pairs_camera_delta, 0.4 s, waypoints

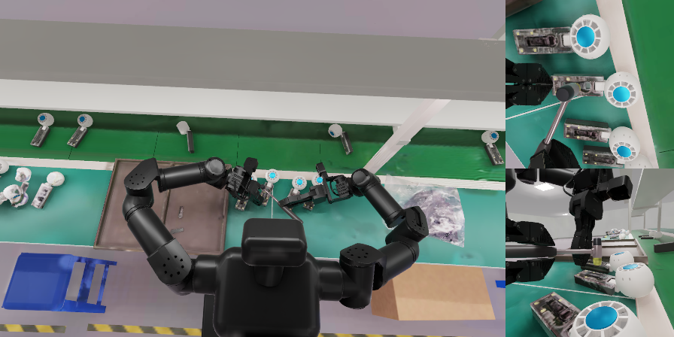R 128 149 1214, -95 29 10, 22 39 89, 22. L 26 146 1268, 29 48 83, 88 21 -42, 0. Camera 1276, 1 -39 -92

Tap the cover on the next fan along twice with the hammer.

R: position x=+0 y=-1 z=-1 rotation rx=+0.0 ry=+0.0 rz=+0.1 grip=-22 | L: position x=+6 y=+2 z=+5 rotation rx=+0.3 ry=-0.6 rz=+0.3
